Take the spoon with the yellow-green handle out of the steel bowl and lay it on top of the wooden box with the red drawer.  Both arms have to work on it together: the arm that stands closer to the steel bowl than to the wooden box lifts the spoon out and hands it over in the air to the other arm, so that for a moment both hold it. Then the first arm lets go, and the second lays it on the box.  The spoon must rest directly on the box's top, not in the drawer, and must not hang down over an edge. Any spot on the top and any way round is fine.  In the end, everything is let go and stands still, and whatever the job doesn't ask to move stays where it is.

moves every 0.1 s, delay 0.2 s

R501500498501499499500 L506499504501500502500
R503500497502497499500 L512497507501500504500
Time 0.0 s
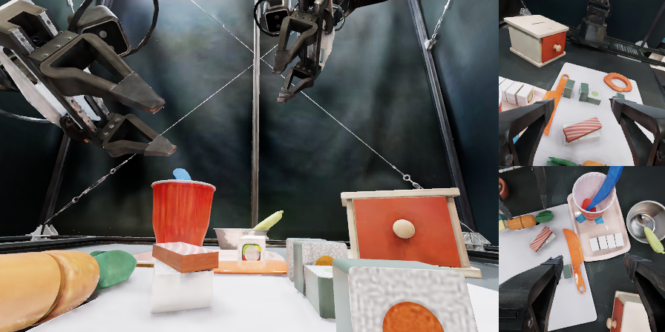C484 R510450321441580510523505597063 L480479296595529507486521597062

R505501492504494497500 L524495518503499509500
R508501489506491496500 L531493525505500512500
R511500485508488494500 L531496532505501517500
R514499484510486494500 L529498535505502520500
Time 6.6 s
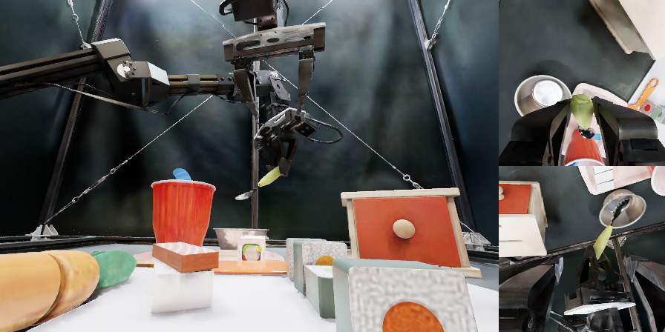C484 R510459327510589545404496529063 L515477354512599495450510586020

R494499499493491488500 L495494484482463503490
R495500499494492490500 L495496487481464504490
R497502500494493491500 L494494489483466506490
R497503500495493492500 L493492491485468507490
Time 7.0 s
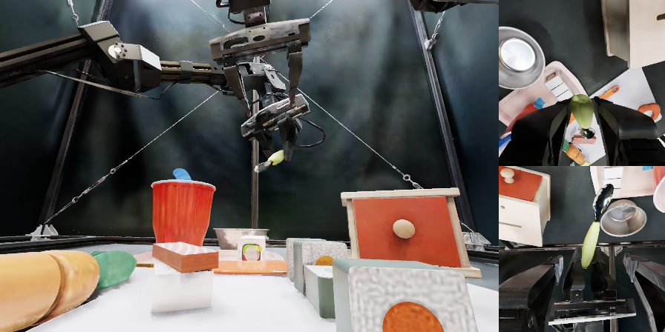C484 R508457327518590540402512517063 L514473346516597482416523550020

R499505500496495494500 L493491494490477506490
R500507500497497496500 L494493497493484504490
R500506500498499497500 L495496500497492502490
R500505500 L496499503499496501490
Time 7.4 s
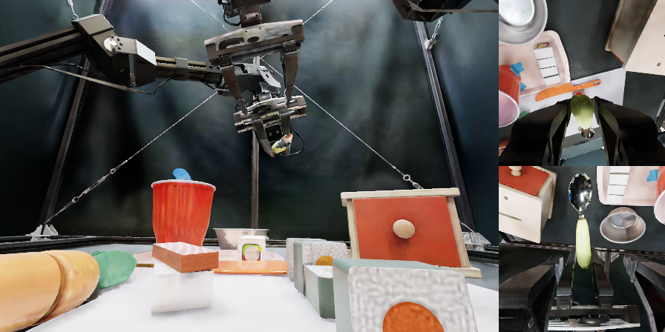C484 R507457327522590537402520509063 L513470341518594472403522513020

R501504499 L497501505
R501504499 L498502505
R500504499 L498501505
R501504500 L498502506
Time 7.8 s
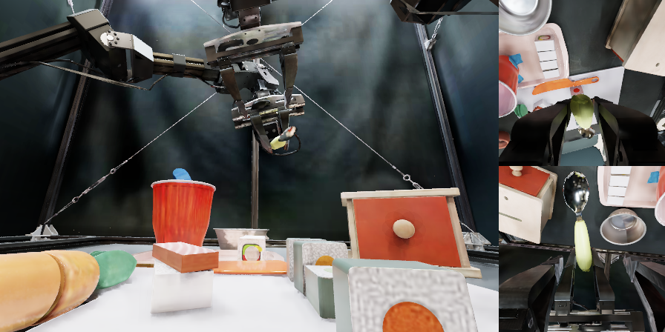C484 R507457327523591536403521509063 L512469340518594471403522508020

R501503499 L498502505
R501502499 L498501504
hold
hold
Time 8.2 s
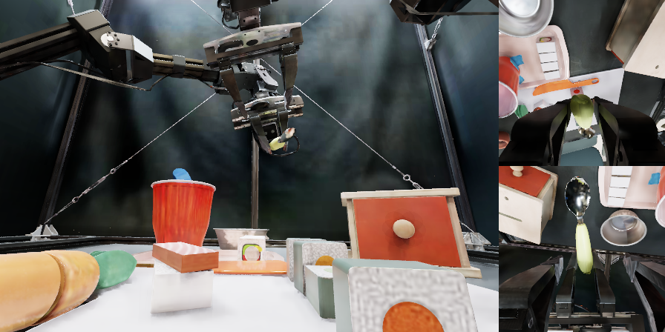C484 R507458327523591536403522508063 L512469341519594471403522507020

hold
hold
hold
hold
hold
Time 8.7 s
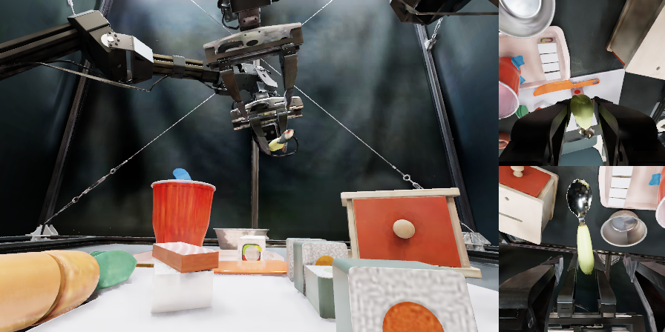C484 R507458327524590536403522508063 L512469341518594471403521507020

hold
R502502502500498500500
R504505504500497500500
R508510509500495500500
R512513515500494501500
R512515515500495501500
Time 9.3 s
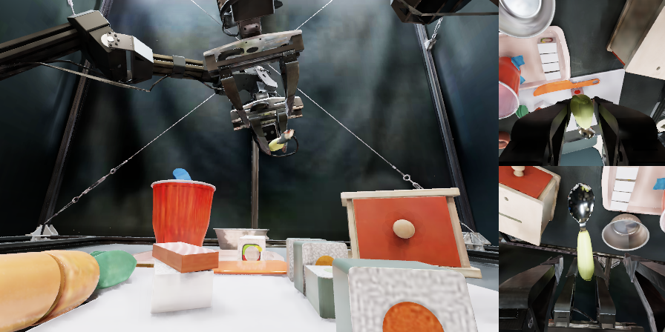C484 R508462328525590536403525505063 L512469341518594471403521507020

R509515513500498502500
R506511509
R504507506
R502500504500500502460
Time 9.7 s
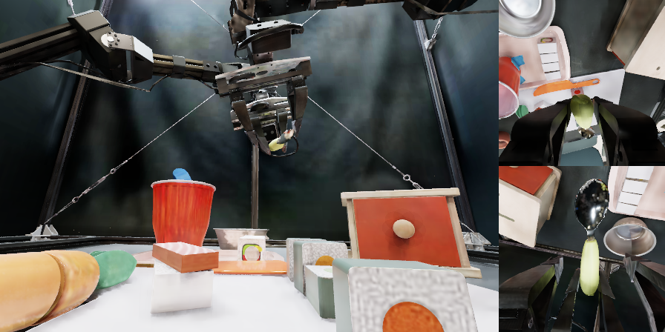C484 R511469332524590537403526500063 L512469341518594471403521507020

R501496502500500503460
R500494501501501503460
R500493502501501503471
R499493501501500502483
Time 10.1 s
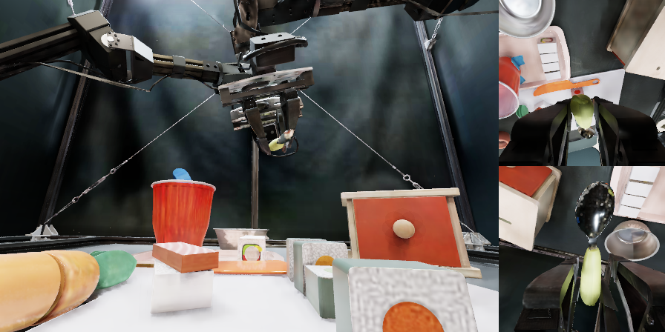C484 R512472334525590537404526500024 L511469341518594471402521507020

R499493500500500502483
R499494500500500502484
R499494501
R499495500
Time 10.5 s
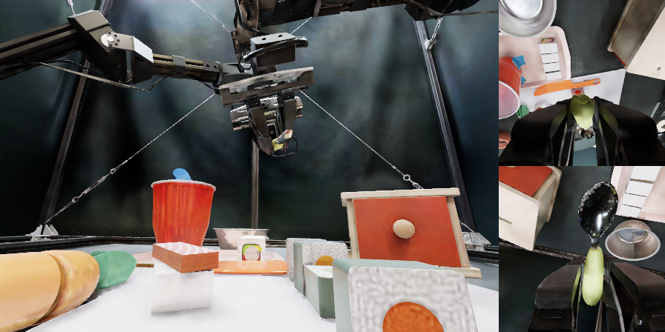C484 R512471334524590537403526500018 L511469342518594471402521507020

R499496500 L501502500
R499497500 L501502500
R499497501 L501502500
R499498501 L501503500
R499498501 L501503499
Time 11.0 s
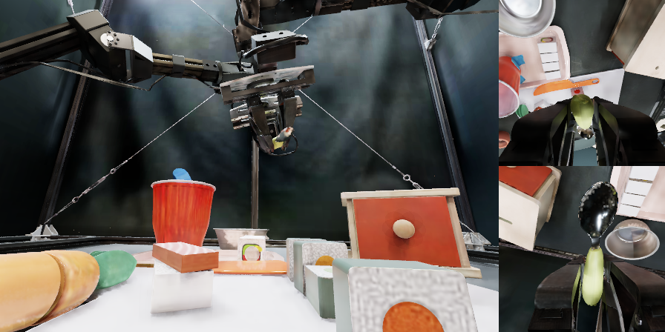C484 R512471334524590536403525500018 L511469342519594471403521507020

R499498500 L500503500
L500503501
L500503501
L500503500
L500502500
L500502500
L500502500
L501502500499500500529
L500502501499500500529
L500501500500500500522
R501507499 L499496499500501500505
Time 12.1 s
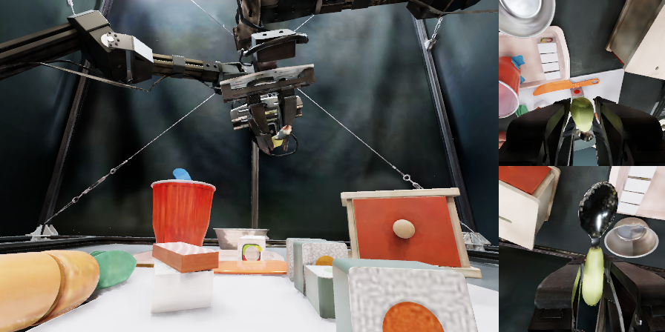C484 R512469334522590537403523500018 L512470342518594471403521507034

R501508499 L499497499
R501508498 L500495499
R501507498 L500497500
R501507499 L499493502500500500514
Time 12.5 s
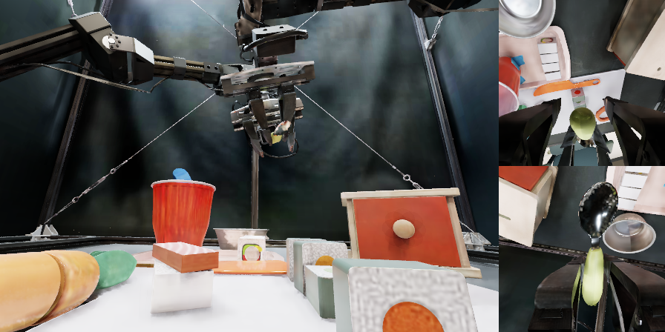C484 R512468334521590537402522500018 L512470342518594471402521507047

R501505500 L498488503500500500514
R501504500 L496479507500499499508
R501503500 L494473511
R510502502500505501490 L485456518503496494500
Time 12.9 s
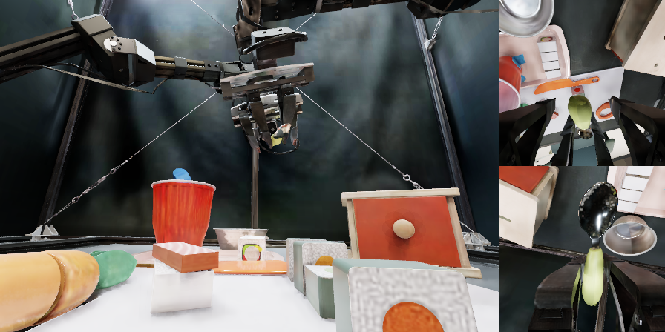C484 R512469334522590537403523500018 L512466341518594471403522509060

R519502505500511502490 L477442523505494488500
R538501509498523506490 L466443524506494487500
R553500514497532509490 L457453521505495490500
R562499517497539511490 L449491513500499502500
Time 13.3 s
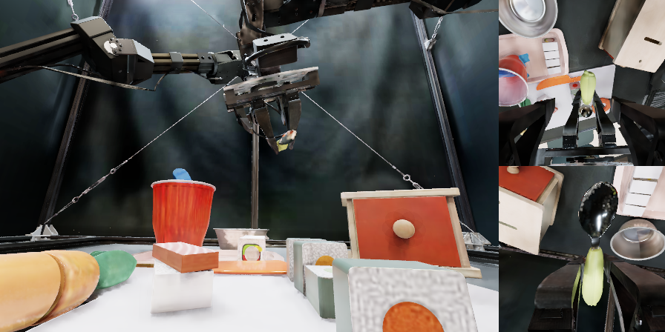C484 R516472334525590534403524509018 L507453346526593474404529506061

R564500517498542512490 L445521506495504511500
R563499515499542513490 L447534504493504514500
R561499514500542513490 L450532504494503512500
R555501511502539511490 L463515505498500505500
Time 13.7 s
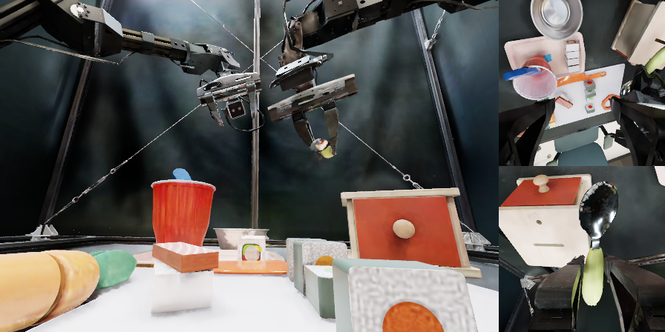C484 R537473340527594519416513553018 L490451350523593473404526507061

R549503508502537510490 L474502505502498499500
R534507504502526507490 L486496503502498498500
R524509503501518505490 L493497502
R511507501500509503490 L496499502
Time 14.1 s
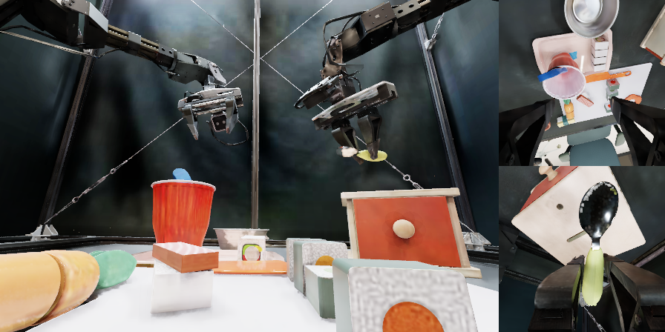C484 R556473344522597510449502586018 L479457351517594470402520508061

R504503501500504502490 L497499502
L497499501
L497499502
L498499501
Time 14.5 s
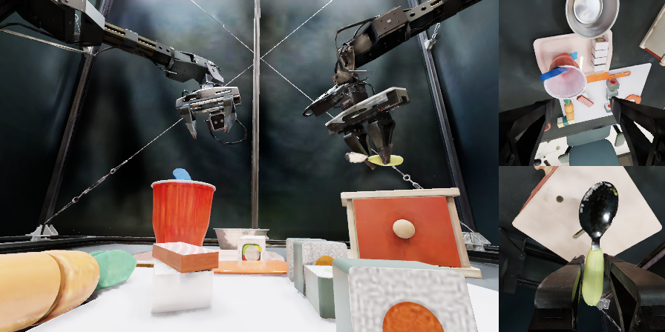C484 R560475344520598508458501591018 L478457351518594470402521508061

L498499501
hold
hold
hold
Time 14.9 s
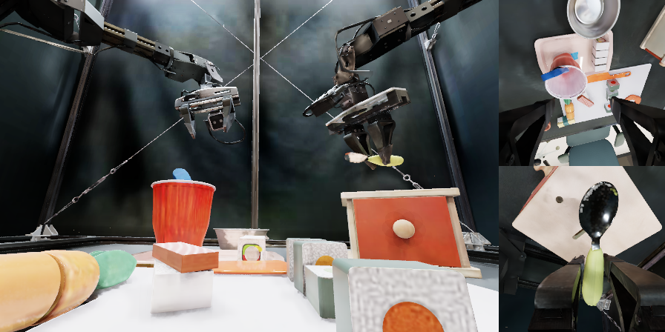C484 R560475344519598508459501591018 L477457352518594471402521507061

hold
R502504501
R504509500500502500490
R505518500
R506525500500503500490
R504525500
R502521500
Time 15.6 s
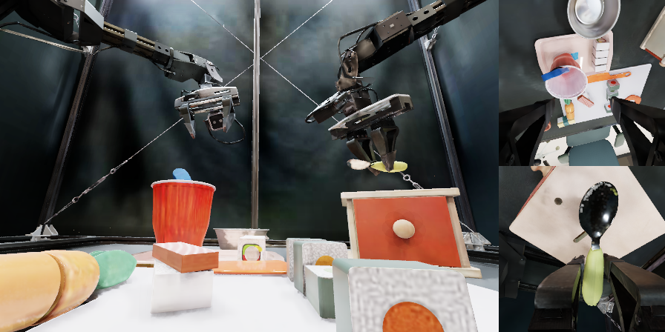C484 R562479344519598508461500592018 L477456352518594471402521507061

R501518500
R501515500
R501510500
R501506500
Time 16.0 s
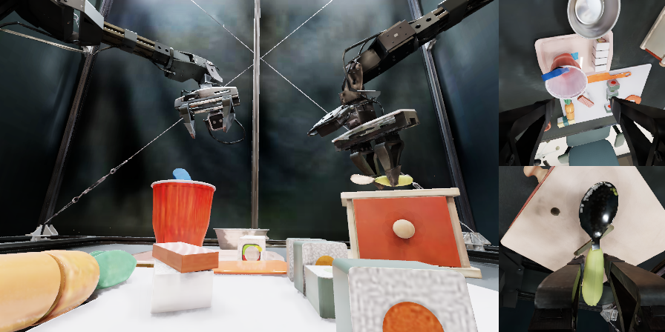C484 R562485344518598508462500593018 L477456352518594471402521507061

R501504500499500499522
R501504500499500499522
R501503500500500499517
hold
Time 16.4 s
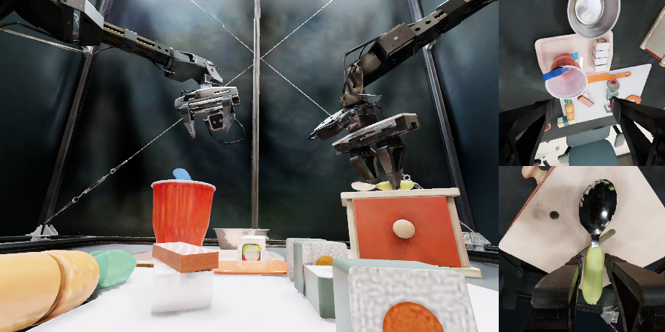C484 R562487344519598507463500593029 L477456352518594471402521507061

hold
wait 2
R498493499
R496485499
R496467496500500500512
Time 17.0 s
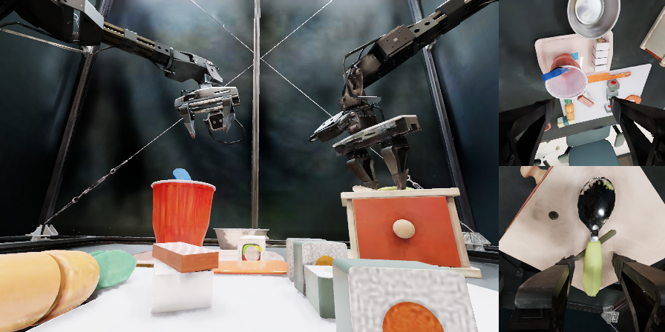C484 R563487344519598507463500593038 L477456352518594471402521507061

R495452491500500501512
R504449483501500502507
R513454477
R514468479
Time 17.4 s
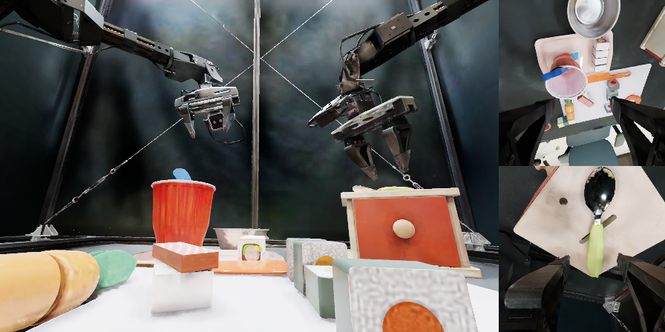C484 R563478342521597506463502593049 L477456352518594471402521507061

R512478483
R506489490
R503495495
R501498498
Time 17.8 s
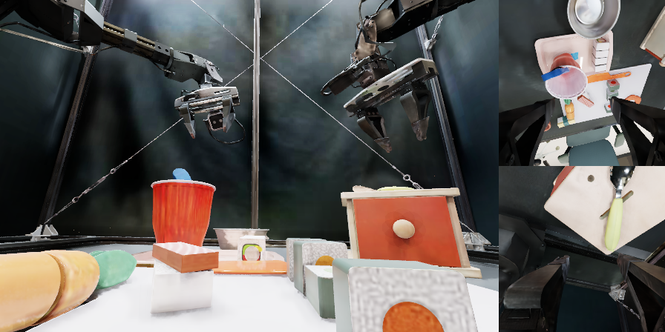C484 R568467336520598507463500593050 L477456352518594471402521507061

R500498498
R500498499
R500498498
hold
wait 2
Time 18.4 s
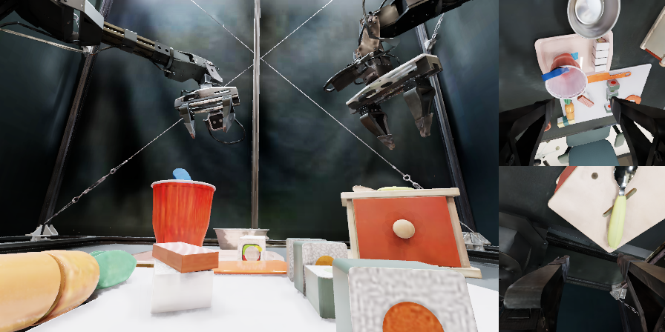C484 R568466335520598507463500593050 L477456352518594471402521507061

hold
hold
hold
hold
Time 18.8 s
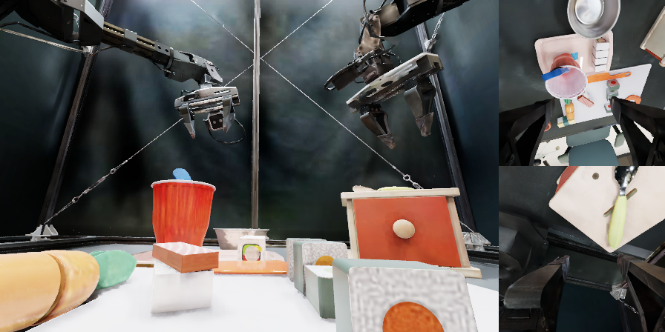C484 R568466335520598507463500593050 L477456352518594471402521507061

hold
hold
hold
hold
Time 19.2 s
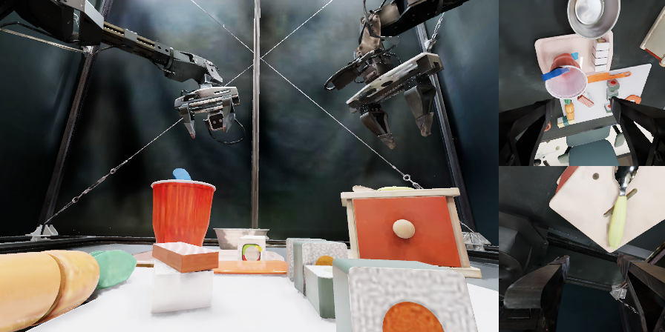C484 R568466335520598507463500593050 L477456352518594471402521507061

hold
hold
hold
hold
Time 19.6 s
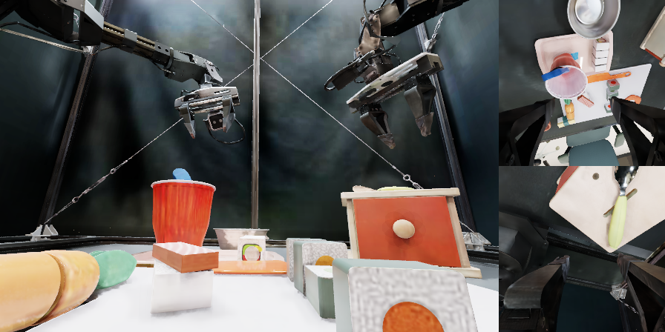C484 R568466335520598507463500593050 L477456352518594471402521507061

done
